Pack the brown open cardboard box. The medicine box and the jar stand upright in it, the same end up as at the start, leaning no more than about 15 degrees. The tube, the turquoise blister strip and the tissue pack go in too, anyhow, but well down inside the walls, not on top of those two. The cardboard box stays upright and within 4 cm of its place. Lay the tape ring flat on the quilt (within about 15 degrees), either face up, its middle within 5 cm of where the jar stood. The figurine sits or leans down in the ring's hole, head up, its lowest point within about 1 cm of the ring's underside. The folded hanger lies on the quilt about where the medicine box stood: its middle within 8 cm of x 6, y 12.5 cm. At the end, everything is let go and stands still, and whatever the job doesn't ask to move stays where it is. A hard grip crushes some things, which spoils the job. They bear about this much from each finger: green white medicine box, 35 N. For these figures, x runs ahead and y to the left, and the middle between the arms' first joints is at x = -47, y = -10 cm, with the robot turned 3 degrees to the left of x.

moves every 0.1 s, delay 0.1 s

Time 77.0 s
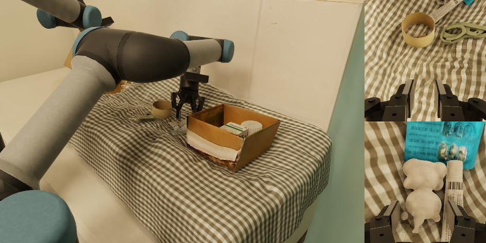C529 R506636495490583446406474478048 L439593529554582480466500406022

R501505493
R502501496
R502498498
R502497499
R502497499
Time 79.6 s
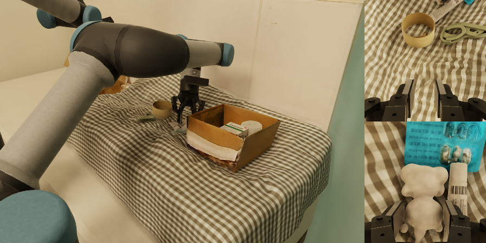C529 R507637494490584446406475478039 L439593529554582480466500406022

R499501499499500501462
R499501499499500500462
R499501499499500500462
hold
hold
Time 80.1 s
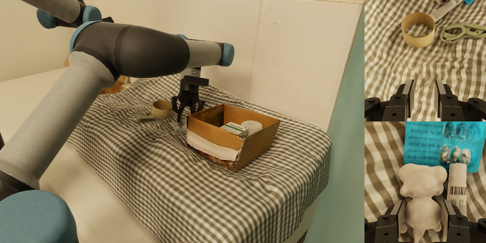C529 R506637493490584446406474478038 L439593529554582480466500406022

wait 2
R500492503
R499482505
R497468510502500501490
R494457514503499501490
R488451519513494507490
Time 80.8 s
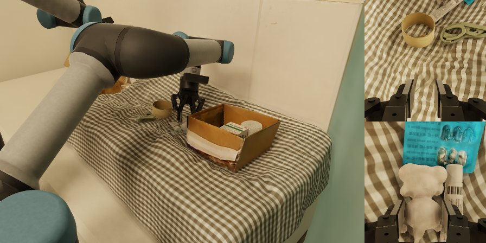C529 R506634494490583446406474478038 L439593529554582480466500406022

R482446523523489513490
R475447528533484518490
R469449531540480522490
R468458531544478524490
R468466531546477525490
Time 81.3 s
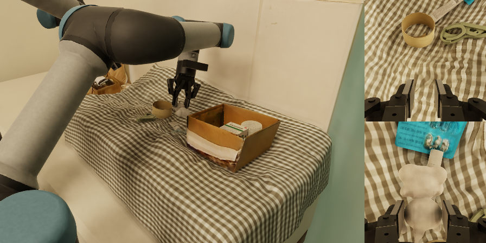C529 R500621501482592465414468461038 L439593529554582480466500406022

R468474530547477525490
R468479529547477525490
R467482529547477525490
R467484529548477526490
R469485527545478524490
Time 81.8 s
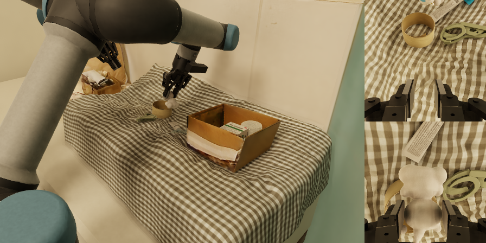C529 R489615511458590506438476426038 L439593529554582480466500406022

R471486525543480523490
R477487520535484519490
R482488516529487515490
R489490511520492510490
R494494506512495506490
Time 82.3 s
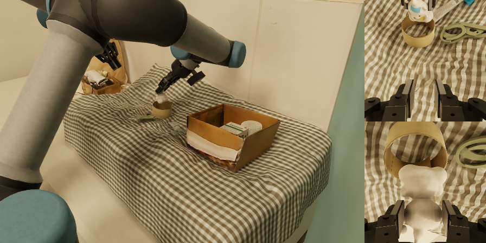C529 R481612518437573527456496410038 L439593529554582480466500406022

R498496503507497503490
R500498501503499501490
hold
hold
hold
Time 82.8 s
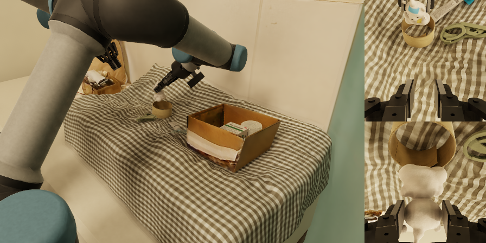C529 R480612519435570530458500409038 L439593529554582480466500406022

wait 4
R499498500
R500509502
R500521504
R500534504
R500545503
R499545502
R498543501
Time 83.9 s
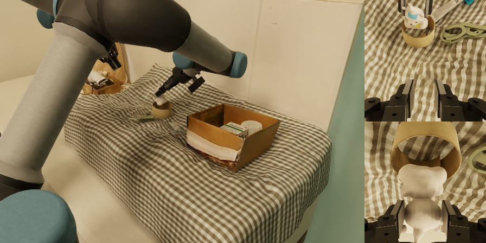C529 R481619520435570531458501409038 L439593529554582480466500406022

R498532500
R498522500
R498514500
R498509500
R498507499
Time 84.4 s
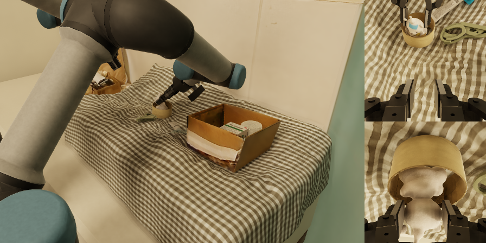C529 R481625520435570531458501409038 L439593529554582480466500406022

R498506499
R498505499
R498504500
R498502500
hold
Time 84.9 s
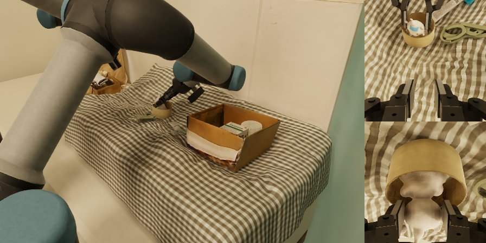C529 R481627520435570530458500409038 L439593529554582480466500406022

hold
hold
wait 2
R501499500500500500519
R501499500500500500519
R501499500500500500519
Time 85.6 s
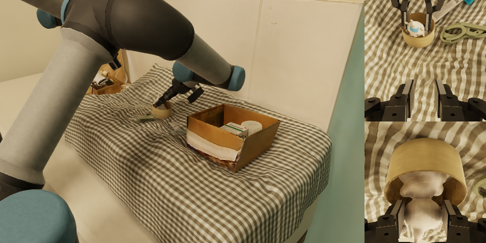C529 R480627520435570530458500409038 L439593529554582480466500406022

R501499500500500500519
R501499500501500500516
hold
hold
hold
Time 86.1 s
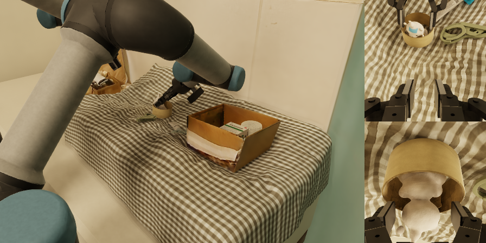C529 R480627520435570530458500409057 L439593529554582480466500406022

hold
hold
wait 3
R506491498
R511483495
R521473486499500499500
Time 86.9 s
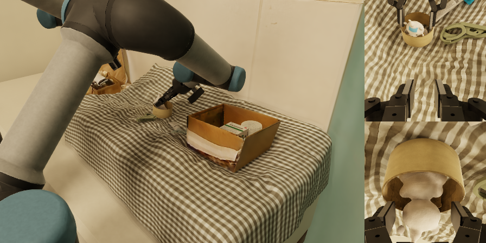C529 R481626519435569531458500409057 L439593529554582480466500406022

R529464479498501499500
R530468475488510494500
R528475473479518489500
R525485471470526484500
R522493469464531481500
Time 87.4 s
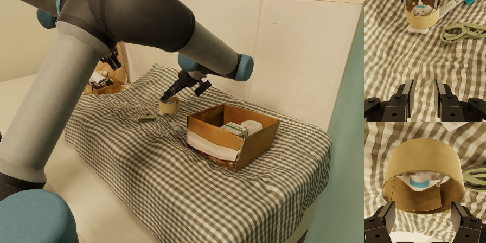C529 R489618513441576528450493414057 L439593529554582480466500406022

R520499467460534479500
R518503465459536478500
R517505463458537477500
R516506463458537476500
R515505464460535477500
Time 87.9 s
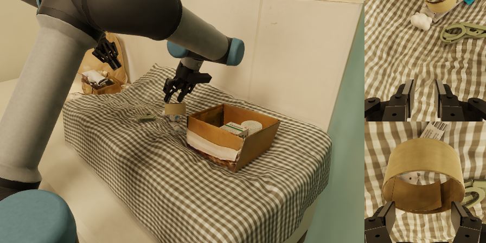C529 R495619502467594507420476445057 L439593529554582480466500406022

R514505466462533478500
R512504472468527482500
R509505478474522486500
R506504485483514491500
R503504492489509494500
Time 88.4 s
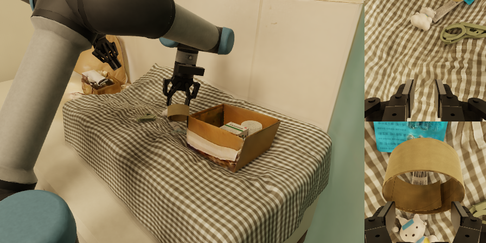C529 R499620494483597483405479477057 L439593529554582480466500406022

R501503496494504497500
R500503498497502498500
R499503500
R499503500
R498503501
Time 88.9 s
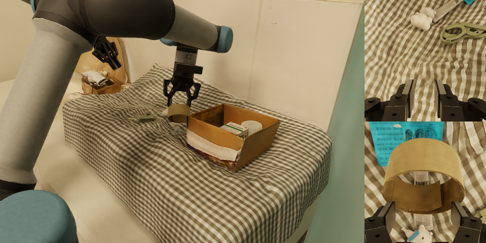C529 R499620492485596478403482484057 L439593529554582480466500406022

R499503501
hold
hold
hold
hold
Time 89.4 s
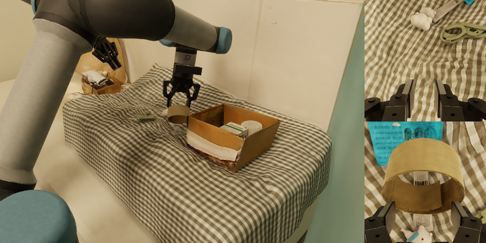C529 R499621492486596477403482484057 L439593529554582480466500406022

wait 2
R499497502503497502500
R497495505507495504500
R493491510513489507500
R491486515518485510500
R487481521525479514500
R484476526531474517500
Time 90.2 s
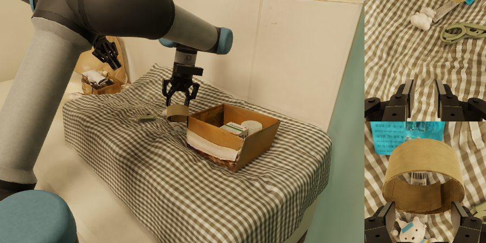C529 R497620495481597486406478473057 L439593529554582480466500406022

R482474529535470520500
R480473532539468521500
R478475534538468521500
R477477537537470520500
R472483543535472518500
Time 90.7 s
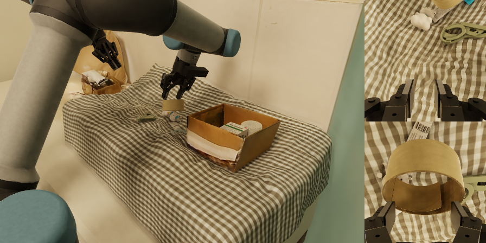C529 R491613505460591512426476437057 L439593529554582480466500406022

R468490548533474517500
R466497552530475516500
R465502554529476516500
R469511547524480513500
R473519540520484511500
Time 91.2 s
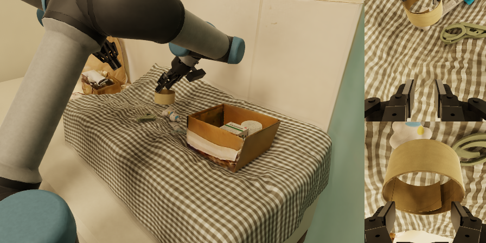C529 R481612520440576526450490414057 L439593529554582480466500406022

R481528527513489508500
R487535517508494505500
R493535510504497503500
R496532505
R498528502
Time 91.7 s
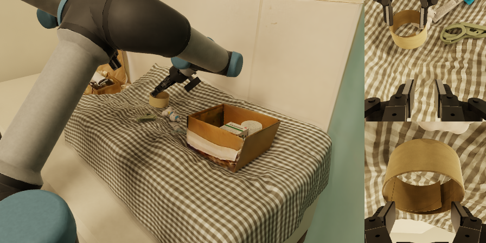C529 R477620526433569529458497409057 L439593529554582480466500406022

R498524501
R498518500
R498512499
R498507499
R498505499
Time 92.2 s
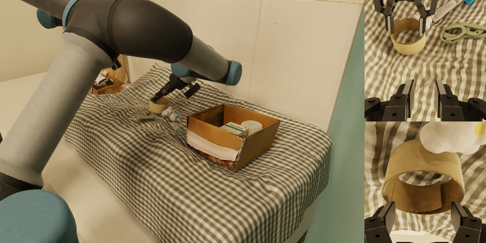C529 R477625527433569529458497409057 L439593529554582480466500406022

R499503499
R499503499
R499502499
hold
hold
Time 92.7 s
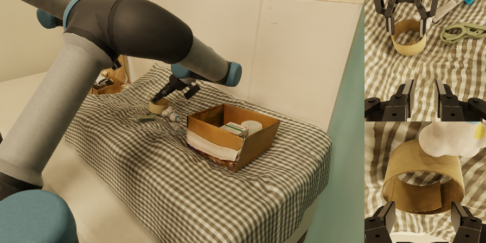C529 R477626527433568529458497409057 L439593529554582480466500406022

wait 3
R500500500500500500484 L500500500500500500536
R500500500500500500484 L500500500500500500536
R500500500500500500484 L500500500500500500536
L500500500500500500536
R500500500500500500495 L500500500500500500526
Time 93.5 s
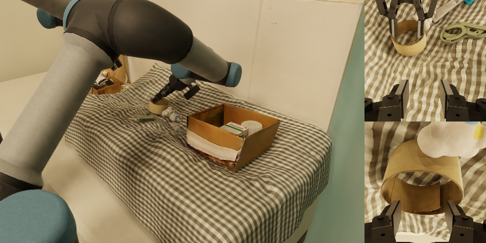C529 R477626526433568529458497409040 L439593529554582480466500406046

L500500500500500500512
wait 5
R501490499
R503481499
R507466494
R511452491
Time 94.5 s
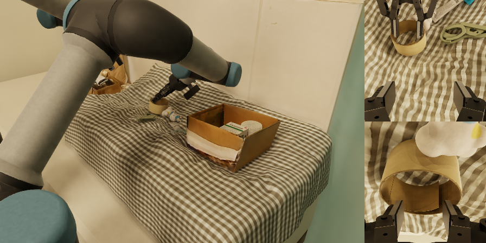C529 R477626526433568528458496409040 L439593529554582480466500406058

R521445478496505494500 L504500499499495502500
R529441466492510488500 L509500497498489505500
R539443451487515483500 L518500495496478510500
R545446439484518479500 L526500492495468515500
R550448430482521476500 L533500489493459519500
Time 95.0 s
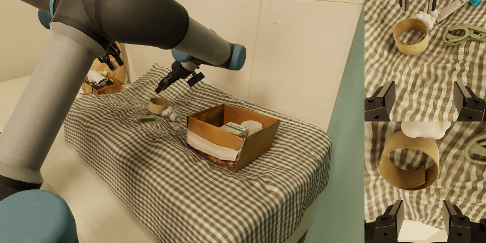C529 R482612519440575527452494412040 L441593528552584483474497403058

R553450425481522475500 L538500487492453522500
R555451422480522474500 L541499486492448523500
R556452421480523474500 L543499486492446524500
R557456420482520477500 L543499485492445525500
R558459419485518480500 L544498485492445525500
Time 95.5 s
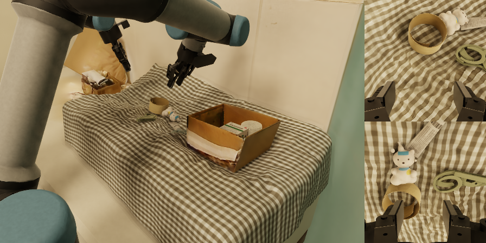C529 R499597494469593519431492428040 L453594524533594498530488405058

R559465418488514485500 L543499485492445525500
R560470417491511488500 L543501484492445525500
R561474416493509490500 L545504483496445522500
R561477416494507491500 L546507482500445520500
R561478416494507492500 L550513481509445516500
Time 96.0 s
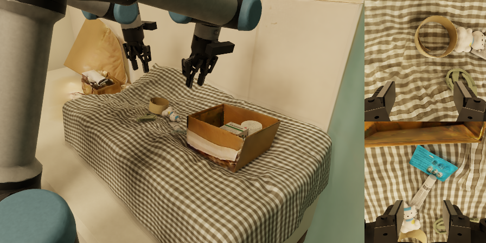C529 R517589470484598511422494438040 L466594520508600502579495439058

R561479416494506493500 L552518479517446512500
R561479416494506493500 L554523478523446510500
R561479416495506493500 L555526477528447509500
R561479416495506493500 L555528476530447508500
R561479416495506493500 L555529476531447508500
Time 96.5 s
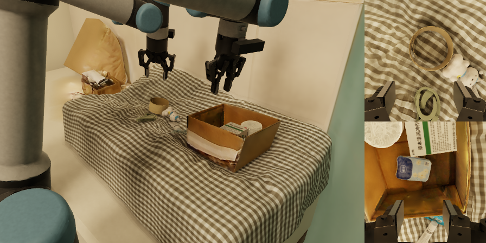C529 R535583445491599506418496443040 L482601513488597521599514492058

R557480420495506493500 L553532476531448508500
R554481424495506493500 L550534475531448508500
R544484437496505494500 L546544474529453507500
R536486449497504495500 L542554472526459506500
R524490465498503497500 L533552476520468505500
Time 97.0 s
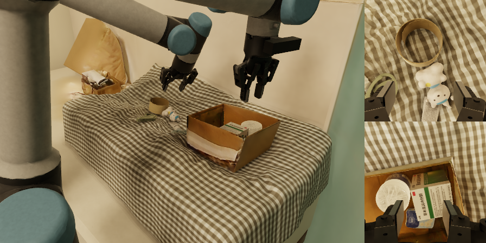C529 R551579424498600501414499448040 L496611506464586536586516548058

R515492478499502498500 L525548479515476504500
R508494487 L516534486510485503500
R504495493 L509522491506491502500
R502496496 L505512495503496501500
R501496497 L503506497
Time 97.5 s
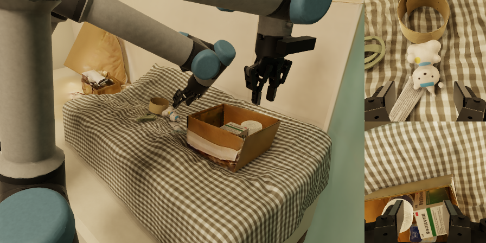C529 R554578418499600500414499450040 L502623501454580539574511566058

R500497499 L502503499
L501502499
hold
hold
hold
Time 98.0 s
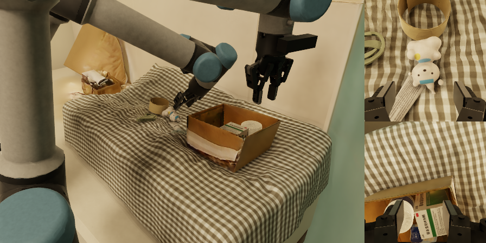C529 R554577418500600500414500450040 L502623501453579539574511566058

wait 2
L497505502503494498500
L495510504505489496500
L490518508508483494500
L486525511510479493500
L482531513508483495500
L479534515506488496500
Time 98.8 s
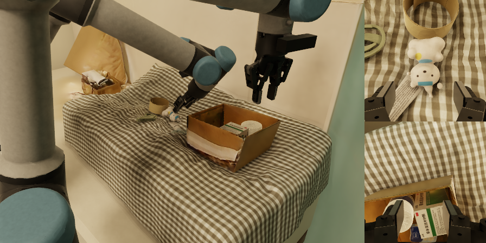C529 R554577418500600500414500450040 L501628502452579538565502576058

L480532514503493498500
L481529513501496499500
L486521510
L490514507
L493508504
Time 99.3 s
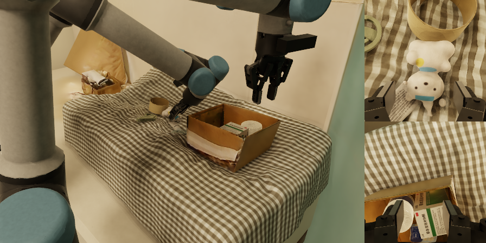C529 R554577418500600500414500450040 L496636506452579537560499580058

L495504502
L497502501
L497501501
hold
hold
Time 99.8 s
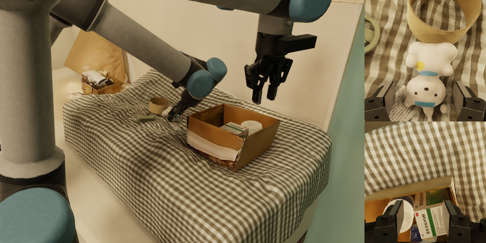C529 R554577418500600500414500450040 L495637507451579537559499580058

hold
hold
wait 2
L501500499500500500460
L501500499500500500460
L501499500500500500460
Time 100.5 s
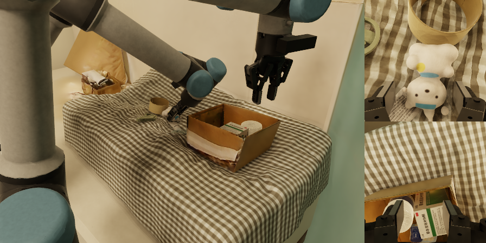C529 R554577418499600500414500450040 L494637507451579537559500580058

hold
L501499500500500500460
L501500500500500500460
L501500500500500500460
L501500500500500500460
